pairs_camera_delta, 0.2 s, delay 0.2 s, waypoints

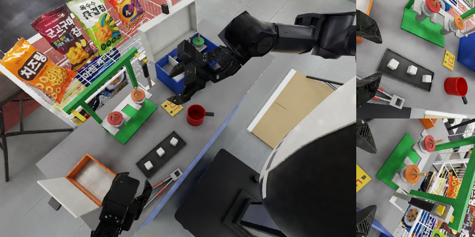R -48 -108 679, -74 22 64, 4 -93 36, 94. L -131 190 575, 7 -24 97, 92 40 3, 61. Camera 704, 0 -42 -91

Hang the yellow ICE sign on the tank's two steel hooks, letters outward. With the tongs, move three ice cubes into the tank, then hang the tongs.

R: position x=+5 y=+0 z=+6 rotation rx=-0.5 ry=+5.4 rz=-11.9 grip=-1 | L: position x=+20 y=-4 z=-1 rotation rx=-9.6 ry=-2.1 rz=+7.7 grip=-1
